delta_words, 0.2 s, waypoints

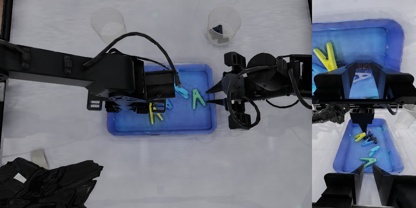R 137 666 161, -72 70 -1, -2 -1 100, 20. L -67 693 142, 0 100 0, -100 0 4, 29. Camera 707, 0 98 21, 100 0 0

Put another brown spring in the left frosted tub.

R close 1 L left 3 up 32 away 3 cw 1 close 29
